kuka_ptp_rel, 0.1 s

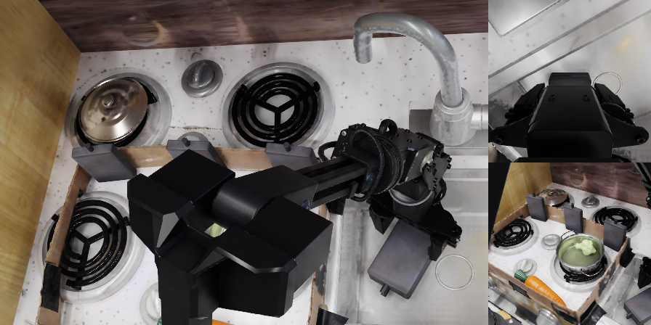R joints -29 32 21 3 43 -1, 271 -147 -19, -8 5 -100, -49 -87 0, 52. Camera 9 -191 705, 41 28 -87, 9 -96 -26

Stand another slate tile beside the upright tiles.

PTP_REL {A1 -0.04, A2 0.52, A3 -0.07, A4 0.02, A5 -0.44, A6 -0.09}
GRIP(53.2)
